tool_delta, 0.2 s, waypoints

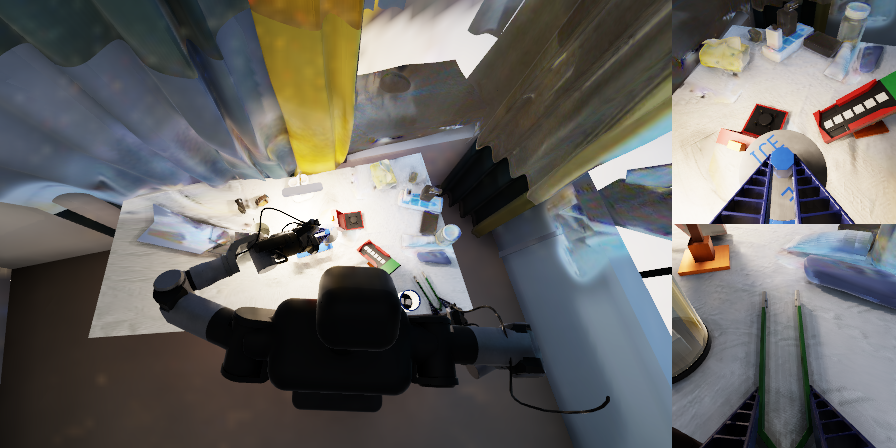R 416 1287 81, -40 50 77, 89 1 46, 39. L -20 1114 319, 77 50 40, 46 -1 -89, 18. Camera 1297, 1 95 30, 100 -1 0

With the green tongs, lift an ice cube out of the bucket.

R512501494499499501496 L500501501500500500482
